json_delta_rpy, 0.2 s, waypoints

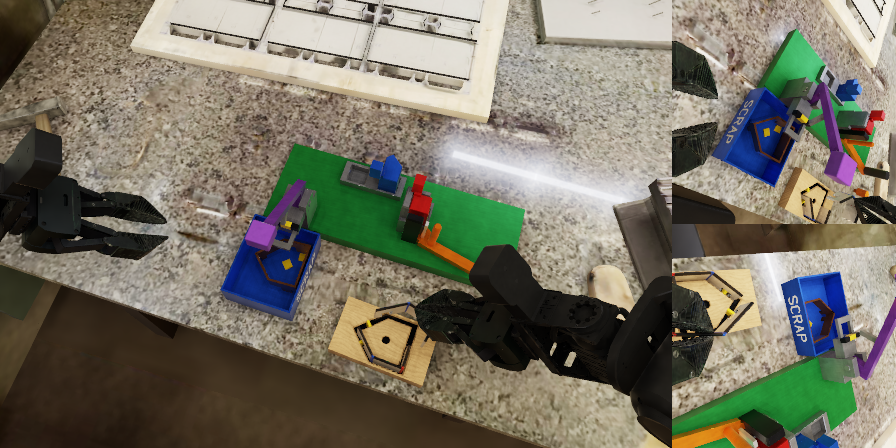R 388 -20 105, 18 63 -76, 95 -31 -3, 4. L 390 361 140, 35 -61 -71, -87 -50 0, 24. Camera 168 42 796, 41 12 -90, 27 -96 0

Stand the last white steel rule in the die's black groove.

{"right": {"position": {"x": 7.7, "y": 17.9, "z": 3.6}, "rotation": {"roll": -0.2, "pitch": -1.1, "yaw": 10.2}, "grip": 0.00}, "left": {"position": {"x": -0.1, "y": 0.2, "z": -0.2}, "rotation": {"roll": 0.0, "pitch": 0.0, "yaw": -0.1}}}
